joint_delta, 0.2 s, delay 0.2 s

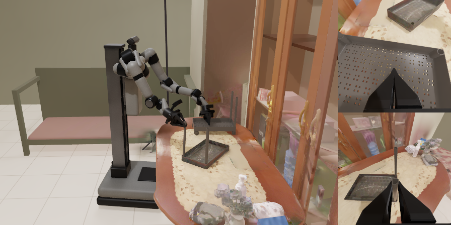R joints 2 128 -34 -124 117 -38 9, 431 -559 221, 81 -43 -40, -47 -88 -1, 13. L joints -23 4 -36 -79 -8 32 -46, 580 -121 57, 20 -71 -67, -96 -28 0, 0. Torso joints 510. Base. Camera 505 -2061 842, -10 93 -34, 99 10 0

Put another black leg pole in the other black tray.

R511495506500496502508487 B500500500
